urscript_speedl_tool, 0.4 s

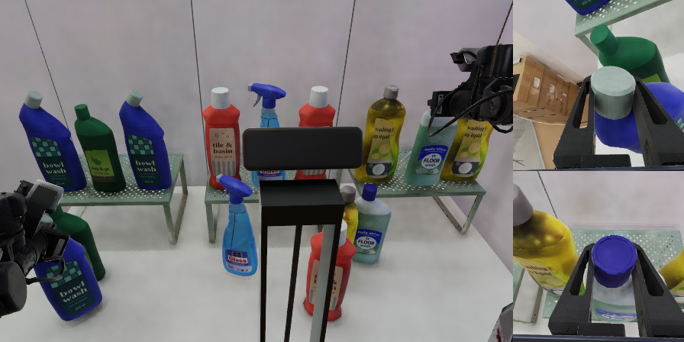R 400 305 723, -7 35 93, 100 1 7, 29. L -392 440 478, -29 37 89, 87 50 8, 30. Camera 692, 0 56 83, 100 0 0

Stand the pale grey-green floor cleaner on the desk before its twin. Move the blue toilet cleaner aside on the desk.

speedl(in_tool([-0.081, -0.050, -0.107, 0.14, -0.02, -0.04]), a=5) # right
rq_move(255) # right
speedl(in_tool([0.073, 0.045, -0.002, -0.19, 0.12, 0.06]), a=5) # left
rq_move(255) # left
